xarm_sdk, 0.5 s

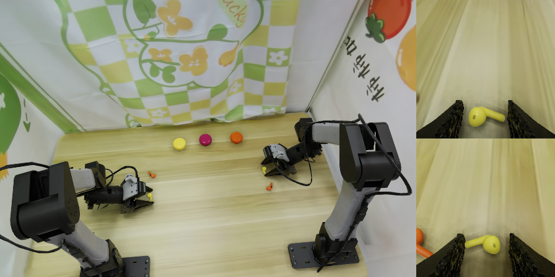R 289 -195 15, -8 74 -66, 100 9 -2, 45. L 219 220 13, 9 -83 -56, -99 -11 1, 46. Camera -86 36 855, 53 -3 -85, -8 -100 -1
right.set_servo_cartesian([288.7, -194.5, 14.9, -178.7, -48.4, 94.4])
right.set_gripper_position(403)
left.set_servo_cartesian([219.5, 219.5, 13.2, 179.5, -56.1, -83.5])
left.set_gripper_position(412)

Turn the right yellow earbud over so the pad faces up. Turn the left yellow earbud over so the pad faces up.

right.set_servo_cartesian([283.9, -193.5, 9.6, -177.3, -48.6, 93.2])
right.set_gripper_position(286)
left.set_servo_cartesian([216.1, 219.4, 9.4, 178.1, -55.0, -82.8])
left.set_gripper_position(294)
